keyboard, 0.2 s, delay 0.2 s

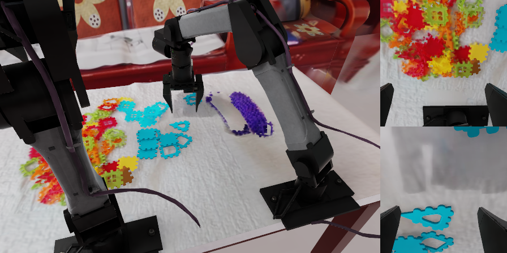R -22 493 670, 2 100 7, 100 -3 4, 74. L -283 227 489, -11 89 45, 97 -1 26, 87. Camera 529, 0 65 76, 100 0 0

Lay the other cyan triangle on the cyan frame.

R> d1 f1 s2
